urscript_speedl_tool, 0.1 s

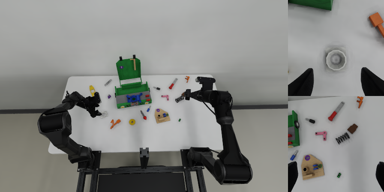R 277 683 406, -10 82 56, 99 12 0, 98. L -293 898 413, 34 93 12, 37 -2 -93, 57. Camera 991, 1 87 50, 100 -1 0

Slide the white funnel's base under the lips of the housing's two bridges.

speedl(in_tool([0.000, 0.000, 0.000, 0.00, 0.00, 0.00]), a=5) # right
rq_move(0) # right
speedl(in_tool([-0.022, -0.011, 0.033, 0.04, -0.03, -0.06]), a=5) # left
rq_move(106) # left
